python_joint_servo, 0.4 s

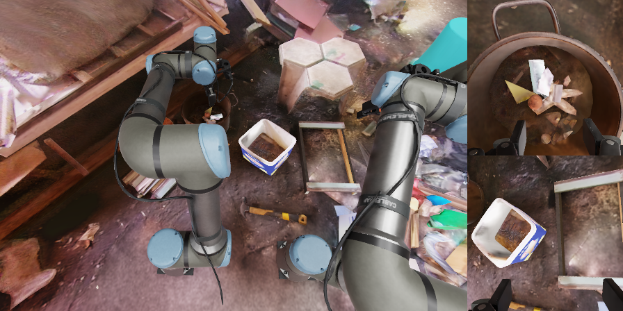R joints -111 -76 -95 -93 113 -16, 377 -398 412, 26 31 -91, -2 -94 -33, 87. L joints -86 -110 -85 -76 92 74, 629 142 203, -1 0 -100, -94 -34 1, 57. Camera -106 18 1016, 49 1 -87, 4 -100 1
right.servo_j([-1.930, -1.324, -1.653, -1.617, 1.979, -0.274])
right.gripper.move(0.087)
left.servo_j([-1.506, -1.912, -1.480, -1.321, 1.598, 1.285])
left.gripper.move(0.057)

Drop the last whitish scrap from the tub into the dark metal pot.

left.servo_j([-1.474, -1.798, -1.470, -1.435, 1.598, 1.318])
left.gripper.move(0.078)
